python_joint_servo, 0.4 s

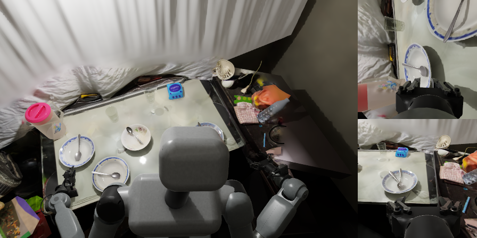R joints 84 -74 -85 117 3 -29 -79, 298 -455 227, 76 29 -58, 37 -93 2, 89. L joints 103 -67 -75 -96 56 -27 18, 277 607 83, 81 14 -57, -56 -10 -82, 31. Camera -142 9 1372, 51 -3 -86, -2 -100 3
right.servo_j([1.467, -1.295, -1.482, 2.041, 0.054, -0.507, -1.382])
right.gripper.move(0.089)
left.servo_j([1.804, -1.174, -1.311, -1.671, 0.978, -0.469, 0.308])
left.gripper.move(0.031)

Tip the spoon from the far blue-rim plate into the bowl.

left.servo_j([1.766, -1.134, -1.248, -1.604, 0.995, -0.438, 0.267])
